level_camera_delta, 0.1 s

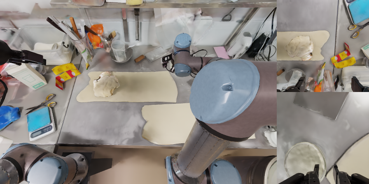R 247 709 549, 13 97 22, -49 25 -83, 30. L -397 361 313, 1 89 46, -100 -1 3, 87. Camera 781, -1 89 46, 100 1 0

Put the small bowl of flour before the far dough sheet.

R502518502500500500489
